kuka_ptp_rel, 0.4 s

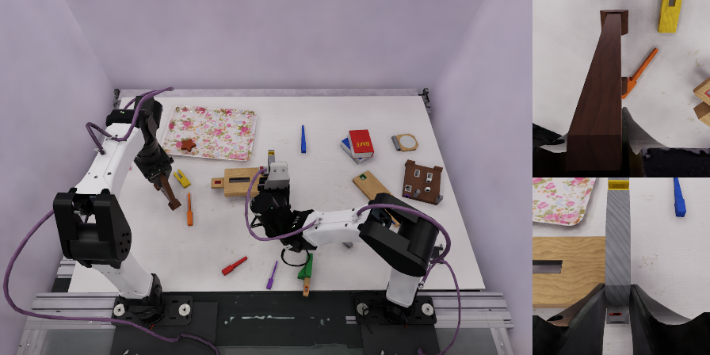R joints 62 103 50 25 56 24, 316 1 100, 97 4 -25, 4 -100 0, 18. L joints -2 94 83 -69 -10 -41, 306 300 145, 18 16 -97, 63 -78 -1, 14. Camera -189 24 952, 53 -1 -85, 0 -100 0

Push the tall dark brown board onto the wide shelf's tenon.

R: GRIP(5.9)
L: PTP_REL {A1 -2.73, A2 3.03, A3 2.72, A4 1.98, A5 2.75, A6 12.28}
L: GRIP(0.0)
